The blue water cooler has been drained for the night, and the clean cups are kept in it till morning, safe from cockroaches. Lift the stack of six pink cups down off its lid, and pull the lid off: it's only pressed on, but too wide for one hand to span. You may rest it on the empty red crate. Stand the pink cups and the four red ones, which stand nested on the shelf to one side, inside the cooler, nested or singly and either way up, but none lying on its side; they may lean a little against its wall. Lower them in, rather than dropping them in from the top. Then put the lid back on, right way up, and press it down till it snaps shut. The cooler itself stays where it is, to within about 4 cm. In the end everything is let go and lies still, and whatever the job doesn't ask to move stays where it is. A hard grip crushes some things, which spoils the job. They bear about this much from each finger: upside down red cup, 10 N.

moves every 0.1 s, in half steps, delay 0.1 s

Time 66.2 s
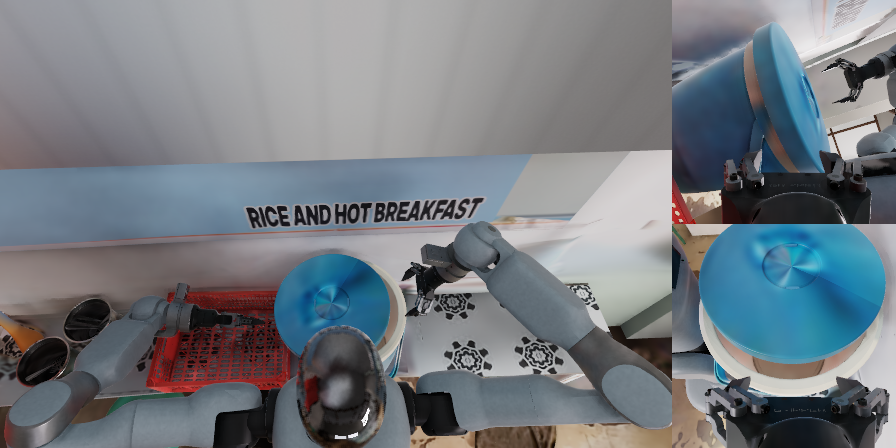C556 R541745349458591499502502600101e623671276 L446759340597526497522411460073e361695266

L497490524533526526506e499498528
L495496520531526528509
L497494520533526526507
L499494520533526524509e502486532
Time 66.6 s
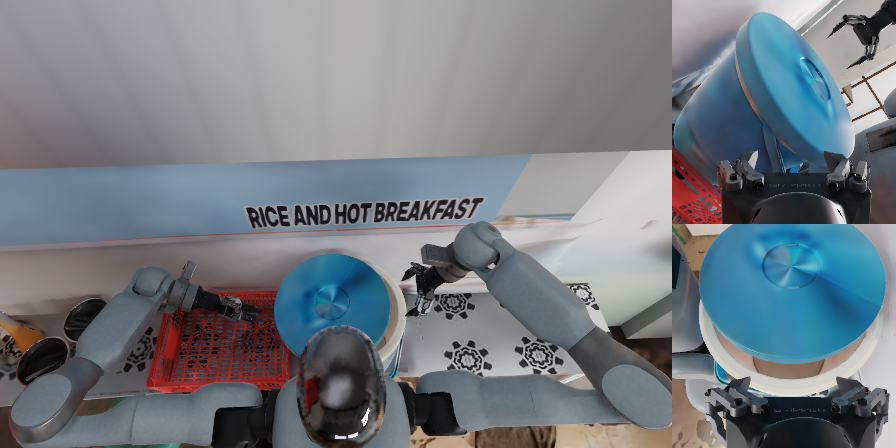C556 R541745349458591499502502600101e623671276 L445758344587547487528429435084e360696271

L501494520531528524506e514452537
L497498518531528528509
L497496520533526528507
L499494516533526528509e537418520
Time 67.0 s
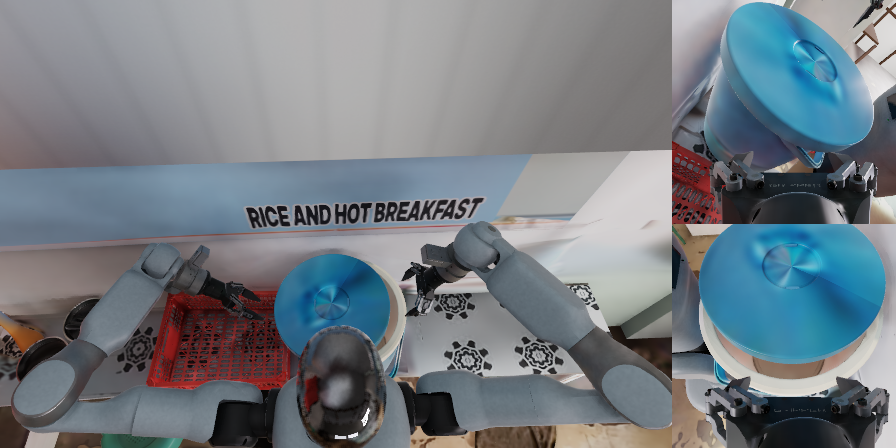C556 R541745349458591499502502600101e623671276 L444757348573566484525452416094e364688277

L501496514531528528506e547408517
L506496508529528528505
L510496507531528528500
L514490501531528528500e543438490
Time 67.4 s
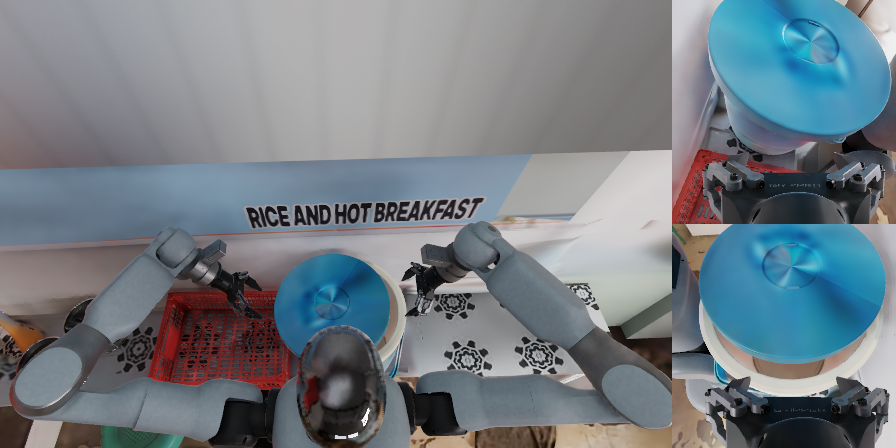C556 R541745349458591499502502600101e623671276 L445756351558581487515474405100e370675279

L518486499531528526500e547436482
L516490497525522521500
L512494497519518517500
L506496498510510509500
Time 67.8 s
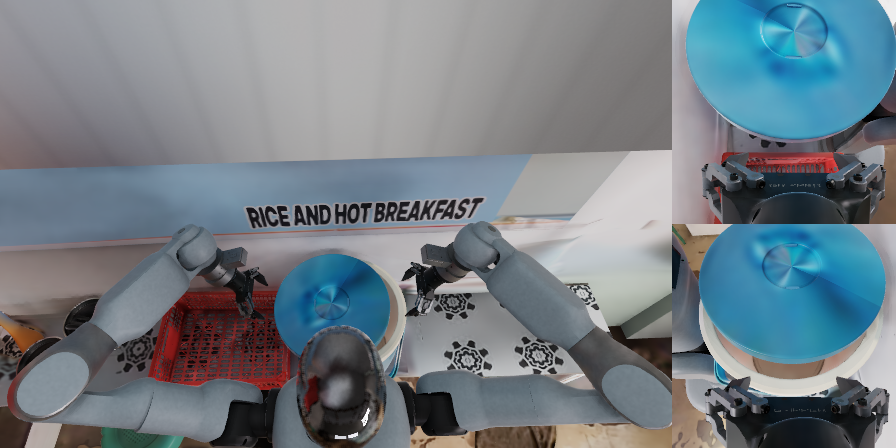C556 R541745349458591499502502600101e623671276 L448753351540592497499497400101e377666276

hold
hold
hold
R488522499500500492500 L504516500
R478546499501500486500 L510530499
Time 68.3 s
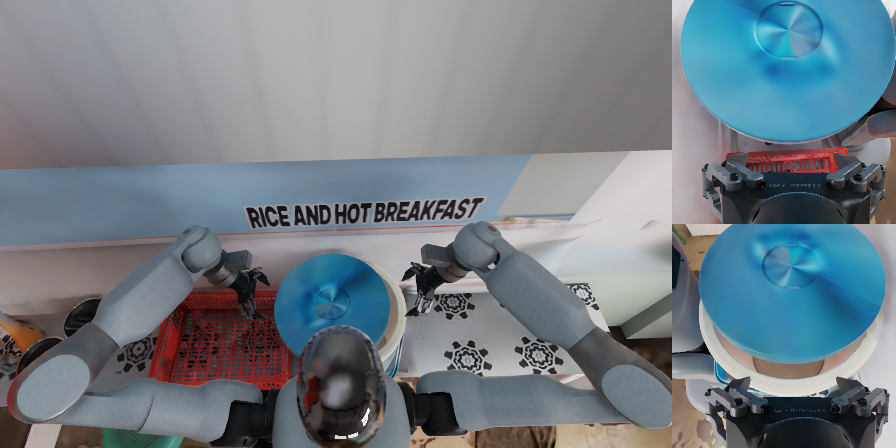C556 R540747350459591500503501600101e621669278 L449754351539592498498499400101e378665277

R472560493499498482500 L516538493
R470562492499500482500e426424530 L516538493
R470544492499498488500e423426518 L522528493
R480530493499500490500 L526518495
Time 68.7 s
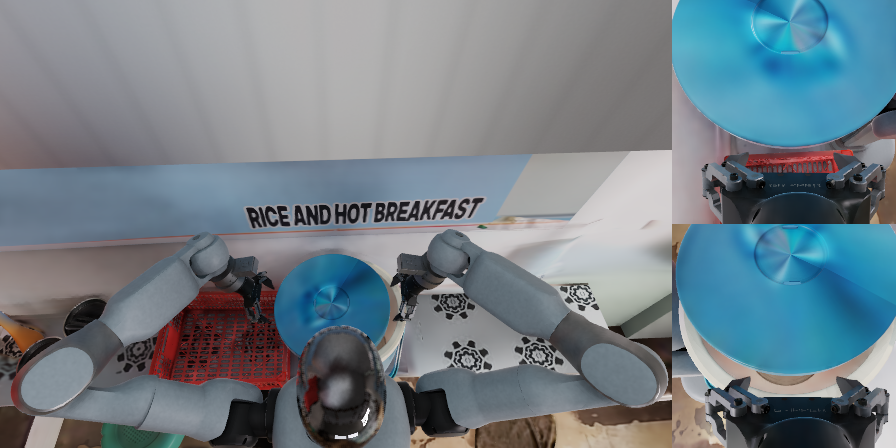C556 R534756349468595500503501600101e614660282 L452760351539592498498498400101e378665279

R486512497500500496495 L520508495500500500495
R490502495500498500495e462470492 L510502495500500500495
R490498495500498500495e455466484 L511498491500500500494e514484497
R490496493498500500494 L517496489498502500494e516482497
